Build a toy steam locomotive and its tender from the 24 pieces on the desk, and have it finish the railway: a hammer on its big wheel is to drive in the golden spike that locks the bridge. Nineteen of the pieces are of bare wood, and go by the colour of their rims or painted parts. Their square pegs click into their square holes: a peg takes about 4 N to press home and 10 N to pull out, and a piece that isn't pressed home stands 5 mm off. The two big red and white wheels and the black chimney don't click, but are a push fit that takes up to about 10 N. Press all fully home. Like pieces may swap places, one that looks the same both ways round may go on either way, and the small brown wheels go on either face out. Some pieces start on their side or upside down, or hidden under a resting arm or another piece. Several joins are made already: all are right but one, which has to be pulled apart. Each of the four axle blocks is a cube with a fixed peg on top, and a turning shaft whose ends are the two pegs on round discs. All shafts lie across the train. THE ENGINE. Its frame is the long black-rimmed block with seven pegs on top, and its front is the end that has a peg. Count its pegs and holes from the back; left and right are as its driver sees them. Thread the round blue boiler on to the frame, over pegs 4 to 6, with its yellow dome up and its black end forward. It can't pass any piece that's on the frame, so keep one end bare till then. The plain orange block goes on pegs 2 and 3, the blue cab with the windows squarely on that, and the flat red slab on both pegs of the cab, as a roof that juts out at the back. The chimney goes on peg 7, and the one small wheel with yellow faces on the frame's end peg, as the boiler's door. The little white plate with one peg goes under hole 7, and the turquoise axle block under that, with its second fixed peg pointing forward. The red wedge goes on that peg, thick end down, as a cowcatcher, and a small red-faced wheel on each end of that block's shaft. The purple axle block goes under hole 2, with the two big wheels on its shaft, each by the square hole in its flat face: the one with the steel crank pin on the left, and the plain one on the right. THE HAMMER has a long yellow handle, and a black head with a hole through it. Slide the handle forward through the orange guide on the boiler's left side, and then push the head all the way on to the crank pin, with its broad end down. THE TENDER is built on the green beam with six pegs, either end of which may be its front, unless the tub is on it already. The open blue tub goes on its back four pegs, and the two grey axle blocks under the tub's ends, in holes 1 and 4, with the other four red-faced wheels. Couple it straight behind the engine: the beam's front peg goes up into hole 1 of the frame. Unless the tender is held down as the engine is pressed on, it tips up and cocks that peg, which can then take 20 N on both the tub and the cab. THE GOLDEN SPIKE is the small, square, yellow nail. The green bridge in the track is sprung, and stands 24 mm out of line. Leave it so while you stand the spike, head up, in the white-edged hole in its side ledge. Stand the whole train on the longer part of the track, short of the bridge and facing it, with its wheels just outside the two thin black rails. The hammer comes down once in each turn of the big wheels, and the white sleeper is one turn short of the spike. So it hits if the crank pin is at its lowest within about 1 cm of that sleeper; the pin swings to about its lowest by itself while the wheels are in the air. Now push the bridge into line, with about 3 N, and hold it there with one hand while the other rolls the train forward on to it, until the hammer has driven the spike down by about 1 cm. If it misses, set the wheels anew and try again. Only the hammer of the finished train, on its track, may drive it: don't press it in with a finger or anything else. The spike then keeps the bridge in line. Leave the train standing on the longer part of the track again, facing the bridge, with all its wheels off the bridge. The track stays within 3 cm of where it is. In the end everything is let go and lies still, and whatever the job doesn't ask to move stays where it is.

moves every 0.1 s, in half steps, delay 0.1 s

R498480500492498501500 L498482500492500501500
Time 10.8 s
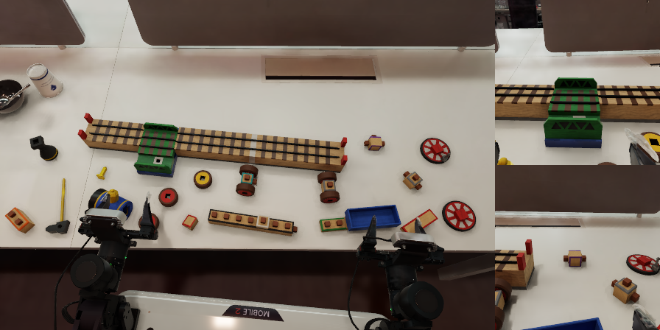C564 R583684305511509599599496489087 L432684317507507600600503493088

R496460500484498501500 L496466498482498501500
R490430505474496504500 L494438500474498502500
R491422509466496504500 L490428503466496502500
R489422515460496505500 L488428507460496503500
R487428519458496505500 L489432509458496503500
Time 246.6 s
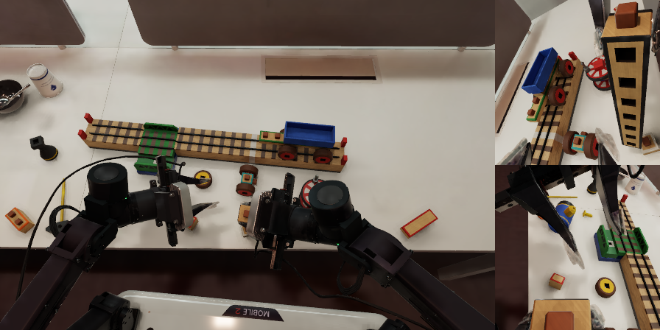C564 R497658299415545527521481596031 L479660312585537537516549414045

R496518502454516503490 L460516535468468506500
R496520502454516503490 L460516535468468504500
R496520502456516501490 L460516535468466504500
R498520500456518501490 L458516533470466504500
R498518500456518501490 L456516531470466504500
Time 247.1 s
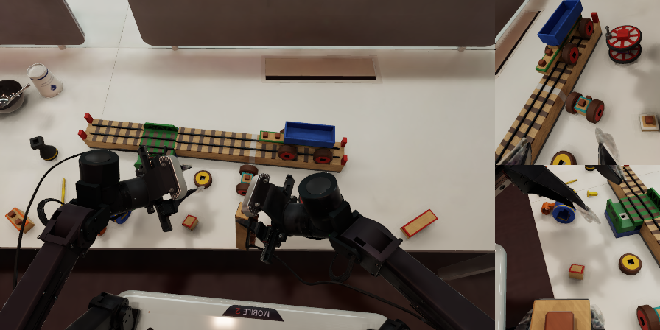C564 R496662300417551524533509594031 L471663320574549546535531412045

R500520502454520501490 L456516529470466504500
R500522502454520501490 L456516527470466504500
R500522500456520501490 L454518525470464504500
R498520498456520501490 L454518523472464504500
R500518498456520501490 L451518522472464504500
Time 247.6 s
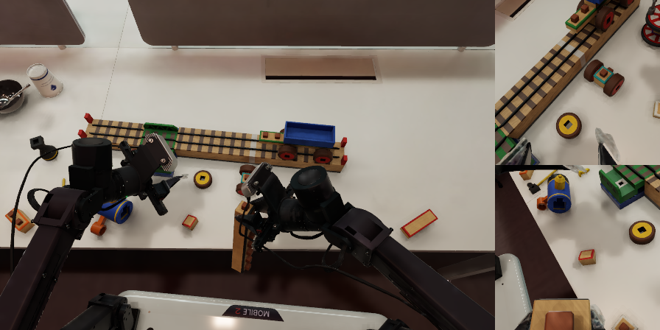C564 R496666302421558521548536580031 L461666327558562553557515419045

R500518498456522501490 L451518520472464504500
R500520498456522499490 L449518518472462506500
R500520496456522499490 L449516514474462506500
R502522496456524499490 L447516512474462506500
R502522496456524499490 L445516510474462504500
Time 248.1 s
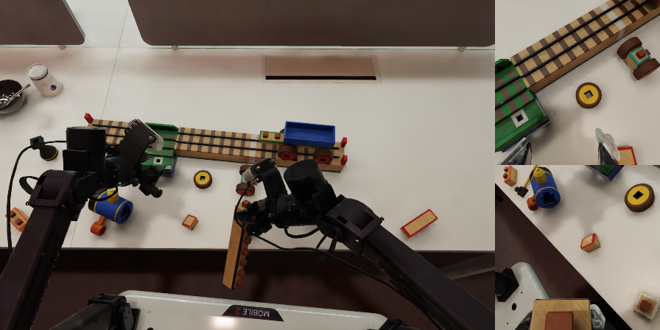C564 R496671304425563518561556556031 L449670332540575553578504437045

R502520498456524499490 L444516506476462504500
R502520498456524499490 L444514504476462506500
R502520496456524499490 L444512500476462506500
R501520492458524499490 L442514498476460506500
R501520492458526497490 L441512492476460506500
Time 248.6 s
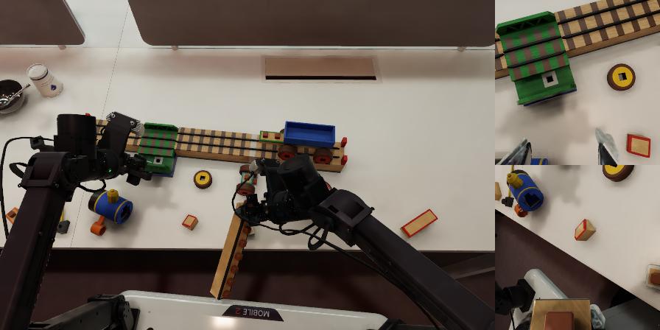C564 R497676306429569513570568522031 L435673334519586548594498465045

R502518494458526497490 L441510490478460508500
R504520494458526497490 L441508486478462508500
R504522494458528497490 L443506482478462506500
R503522492458528495490 L453504481482468505500
R504520494458528495490 L462504481484474505500
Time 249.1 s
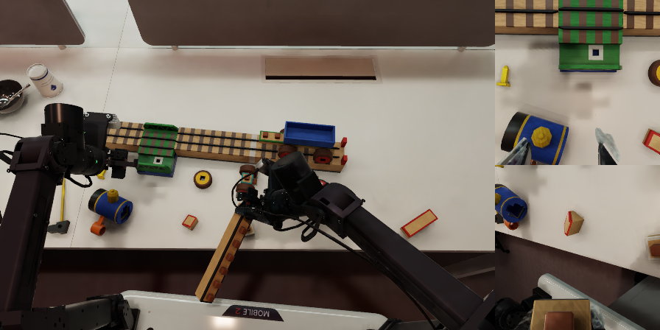C564 R497679306433573509573568491031 L423674333504592539600500491045

R506522494458528495490 L479502485490486503500
R506522494460528495490 L489502491494494500500
R503522490460528495490 L498502494
R503520490460530495490
R503522490460530495490
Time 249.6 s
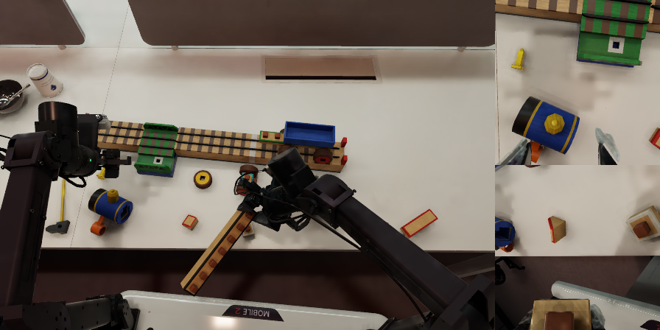C564 R498684308437578504570558458031 L420674331499594535600501499045

R505524492460530495490
R505524492459530493490
R503524490459530493490
R503524490459530493490
R505526490459530493490
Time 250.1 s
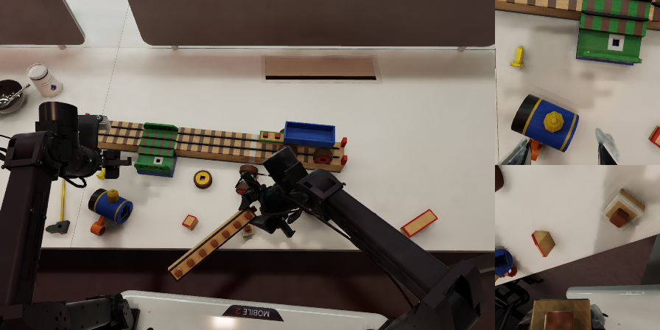C564 R498690308442581499559541430031 L420674331500594534600501500045

R505528488459532493490
R503528488461532493490
R503532488461532493490
R505538488461532491490
R503542488465526492490
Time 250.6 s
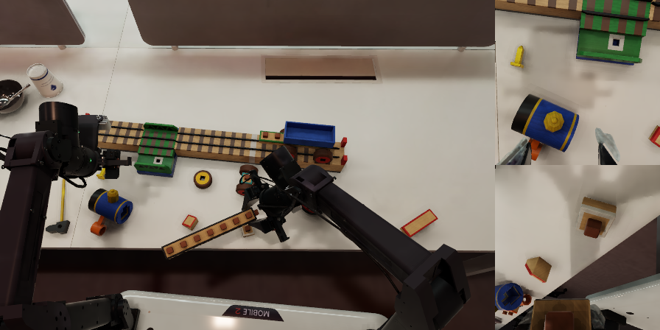C564 R499697309446584493540519410031 L420674331499594534600501500045

R503540488471520494490
R501536488478516496490
R501522486482510497490
R501518486488506499490
R501518486490502501490
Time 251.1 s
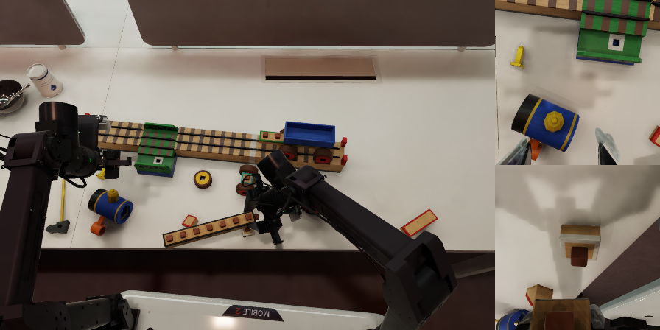C564 R500705309448585490528506404031 L420674331499594534600501500045

R501520486490500501490
R501518486490500501490
R501518486490500501490
R501518486490500501490
R501516484490500501490
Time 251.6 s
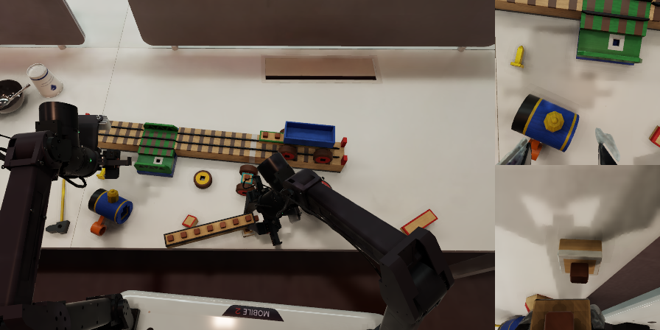C564 R499708310448585490527505404031 L420674331499594534600501500045

R503508484492500501490
R501504484492500501490
R501502484492500499490
R501500484492500499490
R503500484492500499490
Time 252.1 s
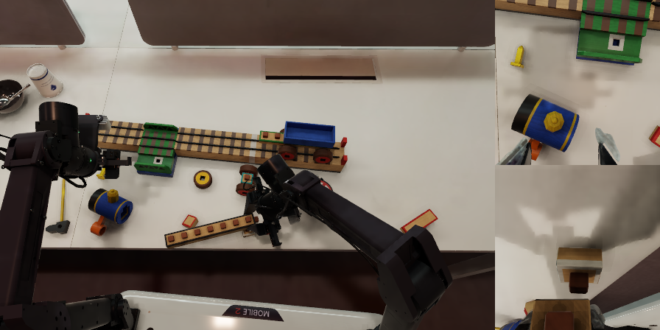C564 R499710310448585490526505404031 L420674331499594534600501500045

R503500486492500499490
R501500488492498501490
R499498492
R500498496
hold
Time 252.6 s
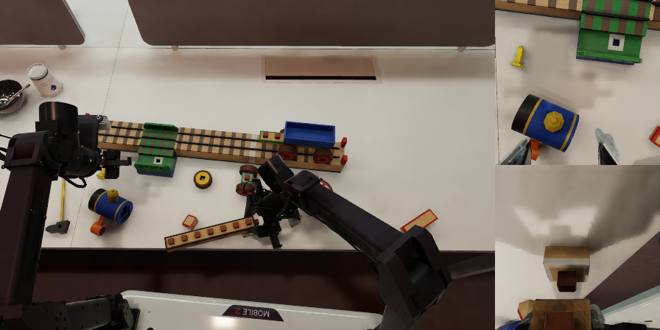C564 R500710308448585487527501404031 L420674331499594534600501500045

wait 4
R498506498
R496512496500498496490
R494514496
R498510496
hold
hold
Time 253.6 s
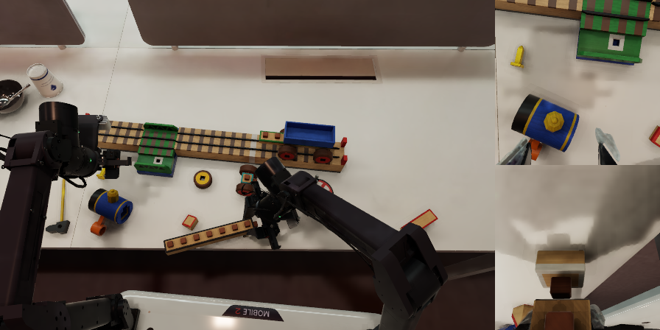C564 R499711307449585485528499404031 L420674331499594534600501500045

hold
hold
hold
hold
hold
hold
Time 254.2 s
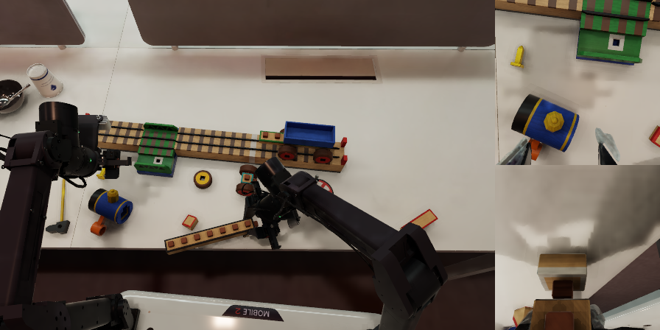C564 R499712307450585486528500404031 L420674331499594534600501500045

hold
R500498500
hold
R500502502
R500506500
R500508500
R500510500
R498514502
R498516502
R508528499498500494490
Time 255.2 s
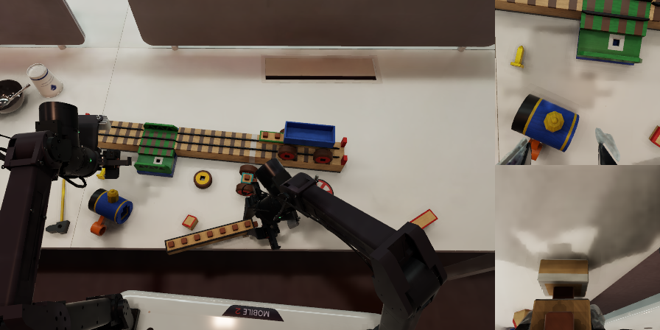C564 R499714307450585486528501404031 L420674331499594534600501500045

R516538495495500488490
R516532497497500488490
R520534495497502486490
R525536492497502484490
R524534494497502484490
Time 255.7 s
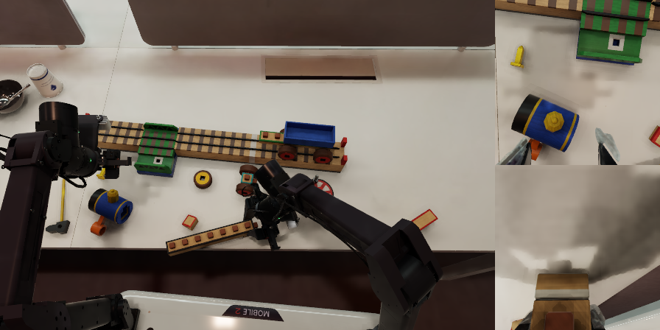C564 R499715307450585485528500404031 L420674331499594534600501500045

R524534494497502484490
R510514497500500494490
R496496502500498502490
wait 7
R500478500
R500456498
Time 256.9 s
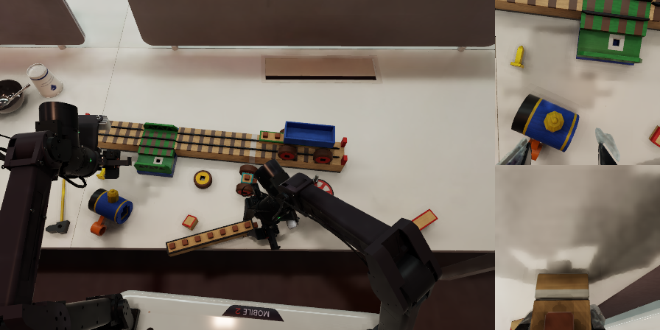C564 R499715307450586485528499404031 L420674331499594534600501500045

R500432502500502500490
R501418508502504502490
R498408534500516500490
R498406558498526500490
R501426570498530498490
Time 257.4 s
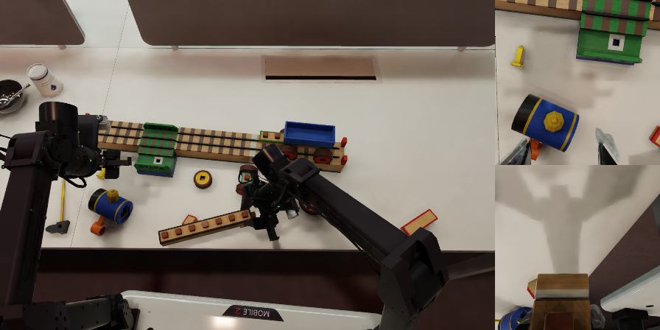C564 R497696314448585489523502403031 L420674331499594534600501500045

R509456570496532496490
R509470566496532496490
R507480544498522498490
R505488548498522500490
R506496560498526500490
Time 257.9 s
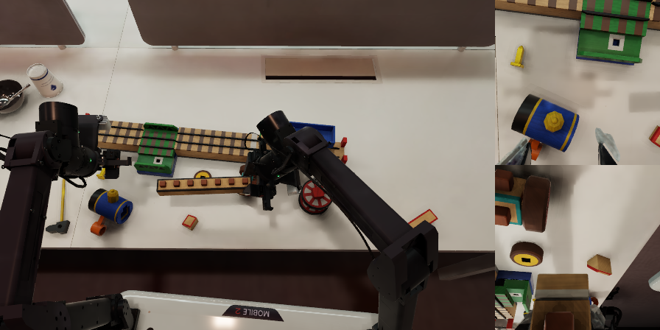C564 R497689328447585498503500400031 L420674331499594534600501500045

R504498562498526500490
R508510554500522500490
R505520540500516500490
R500524532500514500490
R500516524502510502490
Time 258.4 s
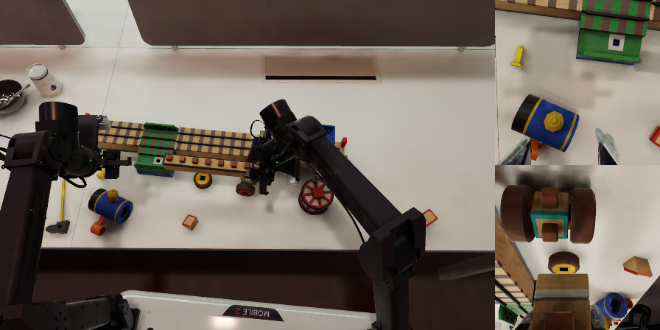C564 R499693338448585504489498401031 L420674331499594534600501500045

R501512516504506502490
R501512510
R500512506
R500512506
R502514506
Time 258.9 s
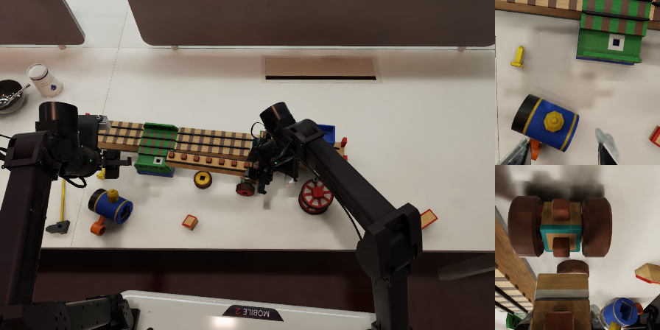C564 R499697340447585506487499401031 L420674331499594534600501500045

R502514506
R500510506
R500504506
R502498506
R502498504
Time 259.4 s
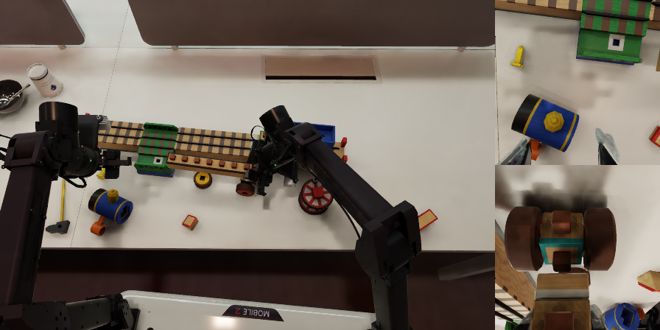C564 R498700341447585506487499401031 L420674331499594534600501500045

R502498504
R502498502
R500496502
hold
R500496500
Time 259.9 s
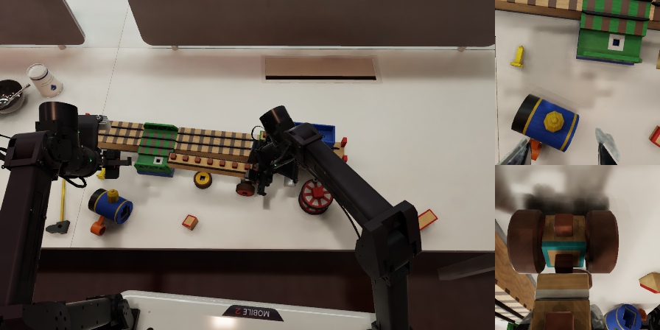C564 R499700341448585507486499401031 L420674331499594534600501500045

R500496500
R500496500
hold
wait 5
R500506500498502498490
R500512500
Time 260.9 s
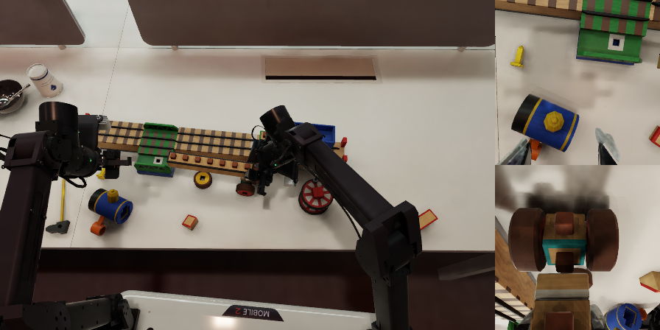C564 R499700341447585507486499401031 L420674331499594534600501500045

R500514500500504498490
R498512500
R498506500
hold
hold
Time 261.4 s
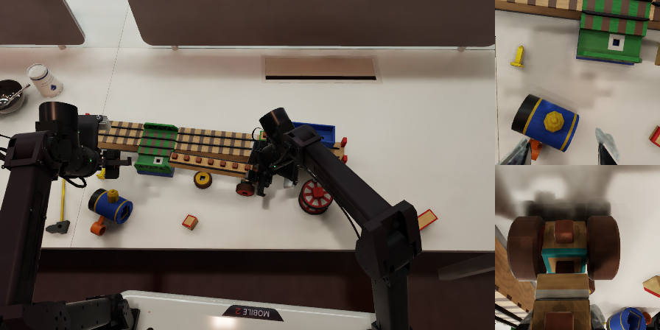C564 R499702341449585508484499401031 L420674331499594534600501500045

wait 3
R498502500
R498504500
R500508500
R500512500
R500516500
R500516500
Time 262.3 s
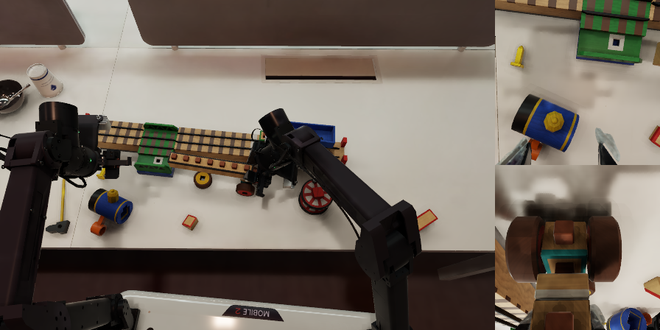C564 R499702341448585509484500401031 L420674331499594534600501500045

R508532495496500494490
R515546491491500489490
R513540491493500490490
R517542489491502489490
R521546486489502487490
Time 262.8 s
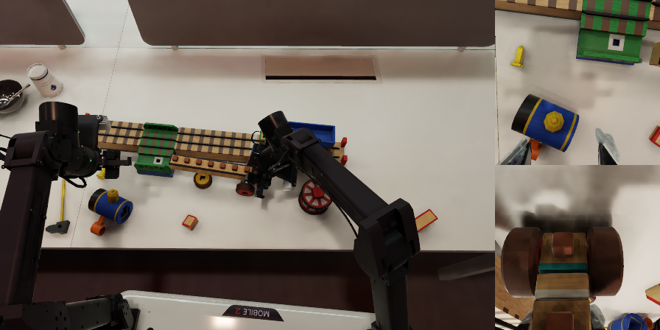C564 R499705341449586508484500401031 L420674331499594534600501500045

R521542486489502487490
R519540487491502487490
R508516493496500494490
R496494502502498504490
R496496500
R498500500
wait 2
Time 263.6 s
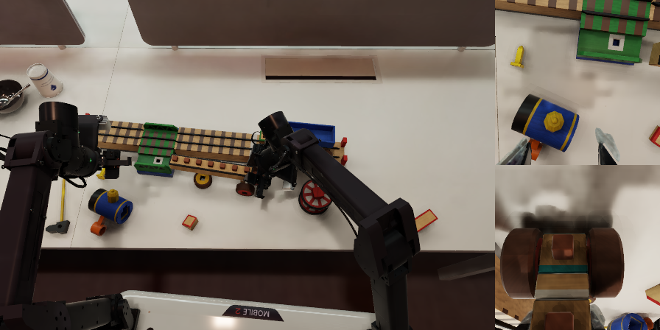C564 R499705341448585508484500401031 L420674331499594534600501500045

L476508506496492500506
L453518509494482500506
L434526509490476499500
L430528507490474499500
L430528507492474499500
L430528501492474499500
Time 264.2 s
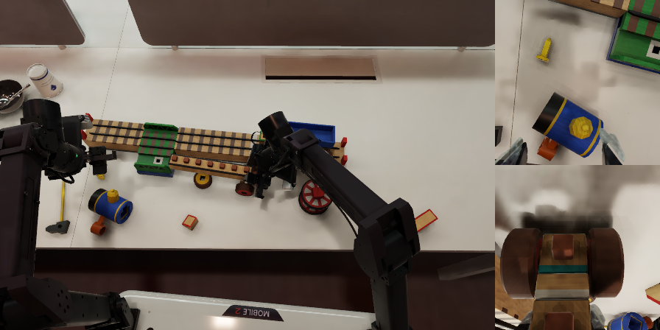C564 R498705341448585508484500401031 L408679332495596526599501515050

L428526499492474497500
L426528497492474497500
L454518497496484498500
L455518493496484498500
L445522490494480496500
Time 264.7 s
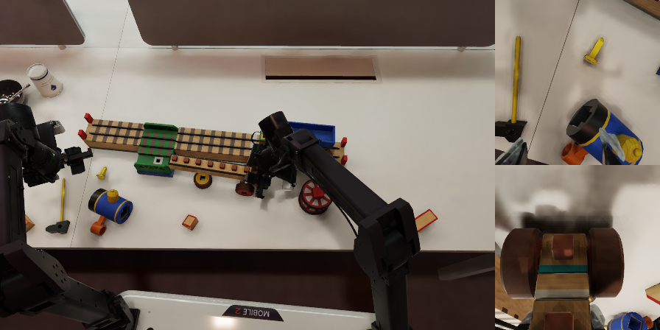C564 R498705341448585508484500401031 L392686332493598519594501533050

L429530483492474495500
L453522487494482496500
L457520485496484496500
L449522482496480496500
L434530475494476496500
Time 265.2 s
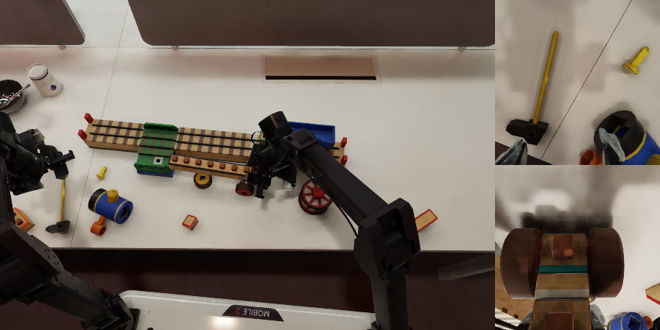C564 R498705341448585508484500401031 L380691328493599512588500547050

L455520483496484496500
L456520479496484496500
L450524472494480496500
L439532462492476495500
L458522473496482496500
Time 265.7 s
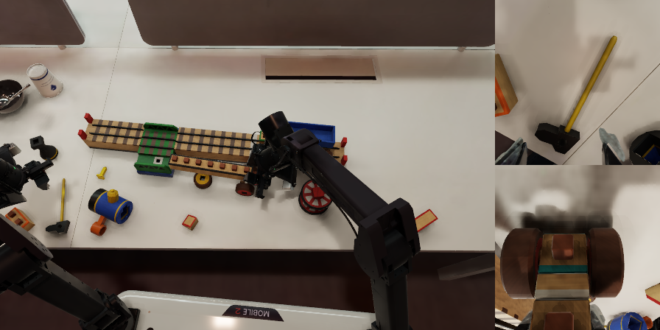C564 R498705341448585508484500401031 L367698323495600506580500560050

L462518473496484496500
L464520473496484496500
L461524467496482494500
L468520472496486496500
L479512482498490498500
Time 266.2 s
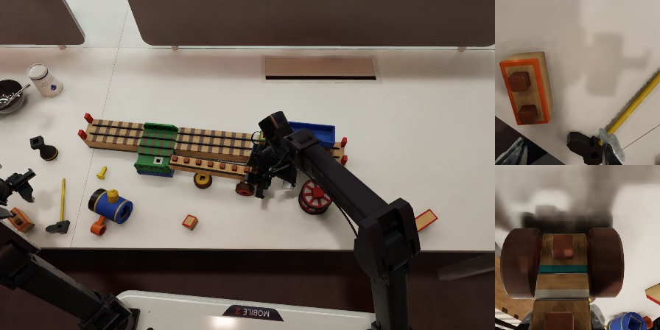C564 R498705341448585508484500401031 L358703316497600502571501571050

L483510485498492498500
L485508485500492498500
L487508485498492498500
L489506489498494498500
L491508489498494498500
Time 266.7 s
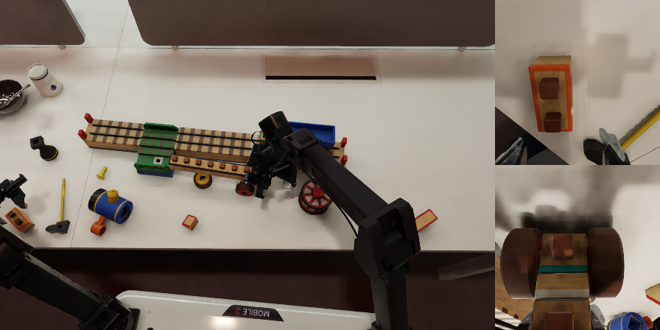C564 R498705341448585508484500401031 L354705313498600500567501575050

L491508487498494498500
L491508487498494498500
L493506490
L496502494
hold
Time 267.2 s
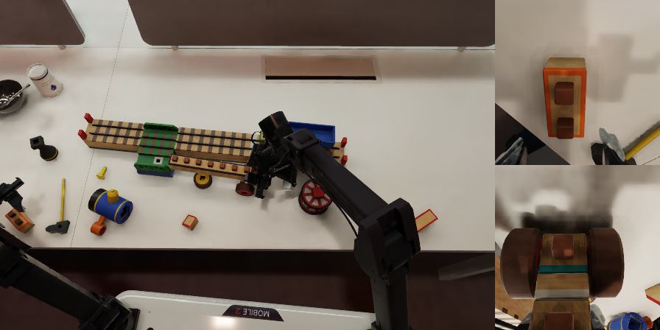C564 R498705341448585508484500401032 L352707311500600499564501576050

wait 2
L500522496
L502538496
L502536496
L500530500
L498528500
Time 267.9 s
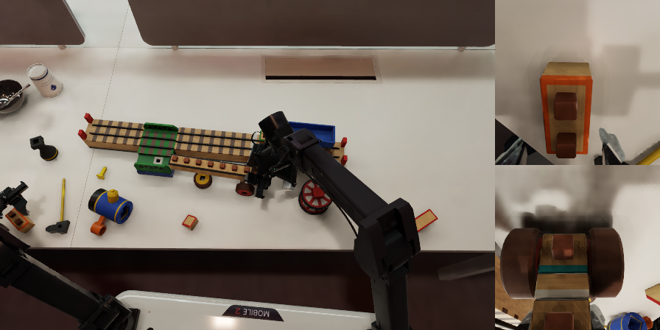C564 R499705341448585508484500401032 L352712310500600499564501577050

L500528500
L502518500
L502514500
L502516500
L502518500
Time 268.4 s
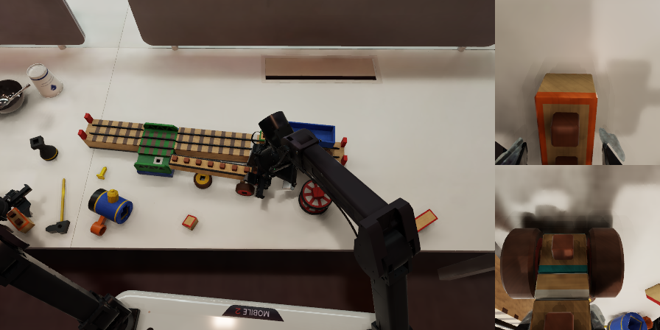C564 R499705341448585508484500401032 L352717310499600500564501577050

L502520500
L504518500
L504514500
L504508500
L502504500
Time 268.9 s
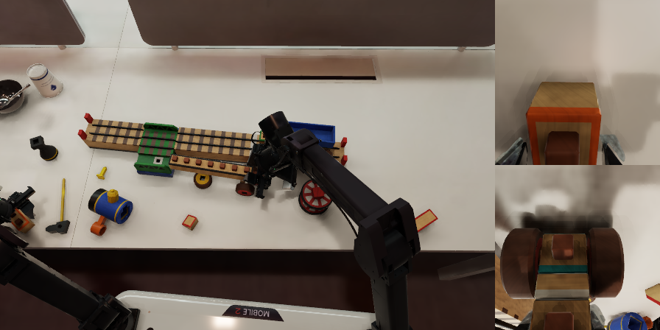C564 R499705341448585508484500401032 L352719310499600500564501577050

L504502500
L504502500
L504502500
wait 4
L500500498500500500460
L500500498500500500460
L500500500500500500463
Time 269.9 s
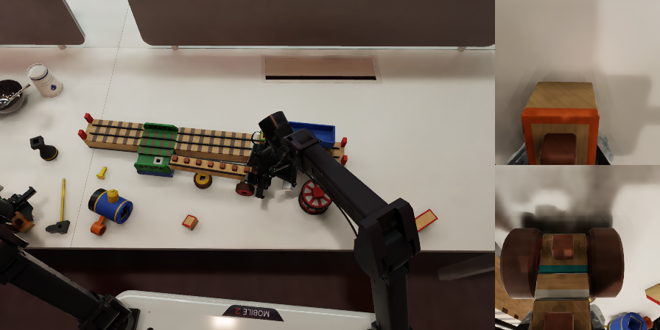C564 R499705341448585508484500401032 L352720310500600499564501577034

L498500500500500500470
L498500500500500500470
L500500500500500500470
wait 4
R500480500 L500478500
R500458500 L500454500
R500434500 L506438504
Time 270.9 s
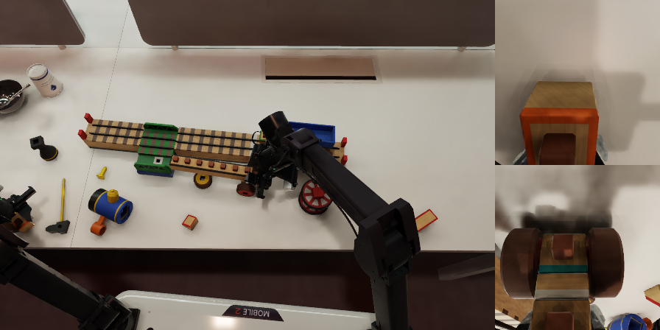C564 R499704341450586507484499401032 L352718310500600499564501577031

R496416504502500506490 L513432509502502500490
R506412504506500506490 L532442524500506500490
R516412505508500505490 L547452537500508500490
R520414505510500503490 L555458544500510500490
R529418508514498505490 L555462544502508500490
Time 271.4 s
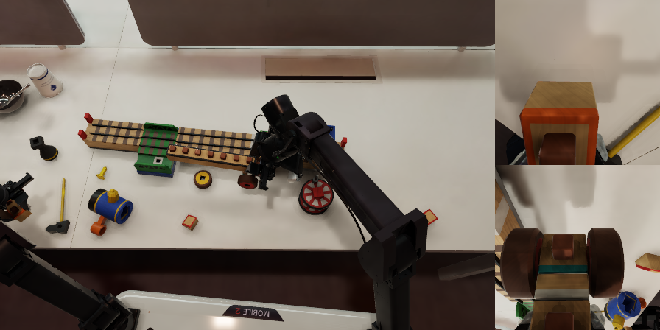C564 R501688341449586509483501401032 L358706315500600499567501574031

R533422510518498505490 L557466542502508502490
R533422512521498507490 L561470542502510502490
R521440511519498507490 L542476531502506502490
R523446510519498511490 L544480527502506500490
R529446512523496512490 L552480530502506500490
